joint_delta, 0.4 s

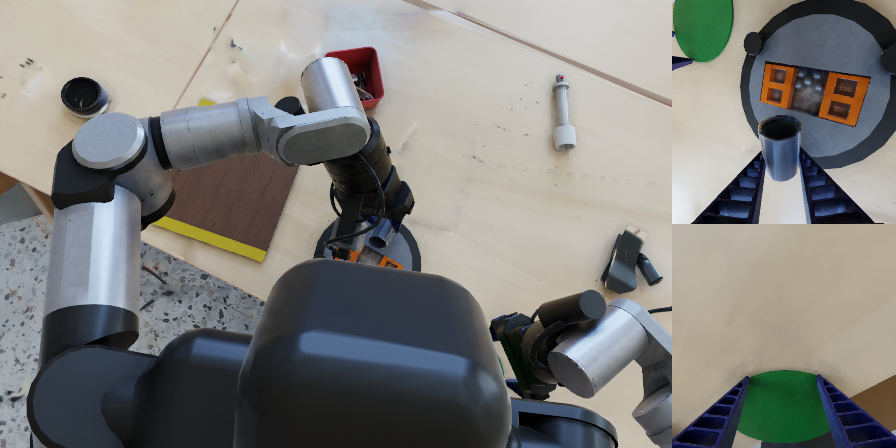R joints 20 -71 8 -144 -61 79 14, 112 -273 14, -6 11 -99, -87 -49 0, 70. L joints -76 33 -64 -87 -83 -76 36, 295 -55 82, -34 -33 -88, 15 91 -39, 33. Camera 92 -1 983, 21 3 -98, 14 -99 0

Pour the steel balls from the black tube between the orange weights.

R500500500500500500500499 L506523522511545490482467
